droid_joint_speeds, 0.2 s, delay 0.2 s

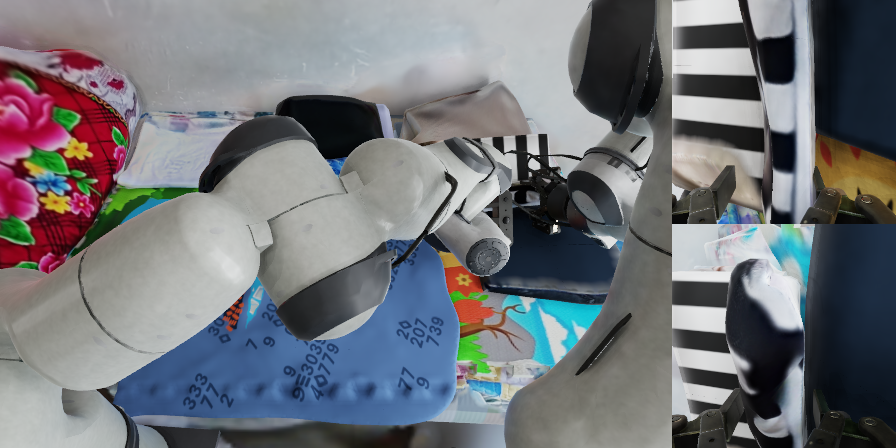R joints 9 24 -28 -134 123 136 -52, 598 -419 92, 76 27 -60, -58 -14 -80, 61. L joints -72 58 29 -85 78 154 -51, 599 -257 65, 86 -4 -50, -50 -18 -85, 64. Camera -141 -28 772, 68 4 -74, 6 -100 1

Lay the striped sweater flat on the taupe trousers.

[0.00, 0.00, 0.00, 0.00, 0.01, 0.00, 0.00, 0.31, 0.00, 0.01, 0.01, 0.01, -0.01, 0.01, 0.01, 0.27]
